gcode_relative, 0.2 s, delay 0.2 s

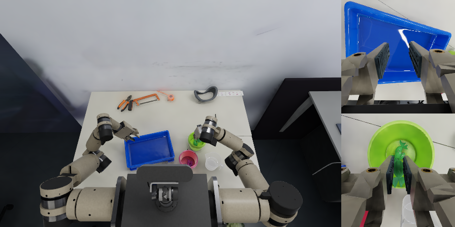R 416 -175 125, 15 9 -98, 27 -96 -5, 12. L 393 208 177, 11 -31 -95, 47 -82 32, 28. Camera -91 -26 1241, 52 2 -85, 1 -100 -2

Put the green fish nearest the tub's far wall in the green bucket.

T1 G91 G1 X2.9 Y0.3 Z-12.0 A0.0 B-0.4 C0.1 S4.7
T2 G91 G1 X0.0 Y0.0 Z0.0 A0.0 B0.0 C0.0 S29.0
